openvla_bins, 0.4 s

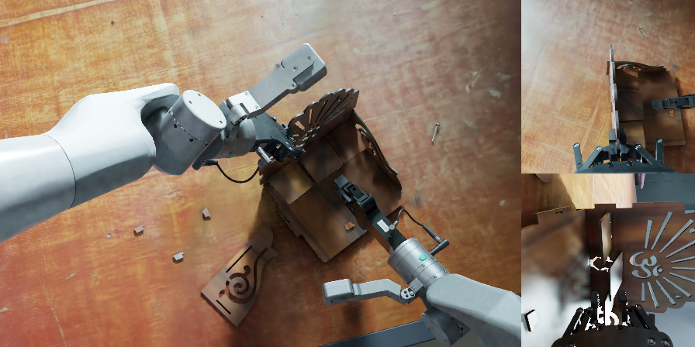R 136 25 1036, -57 -67 46, -16 -46 -87, 23. L 36 -61 934, 49 -8 87, 60 75 -27, 3. Camera 1075, 0 -27 -96

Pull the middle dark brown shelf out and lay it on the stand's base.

124 124 130 128 128 128 88 128 128 128 128 128 128 1
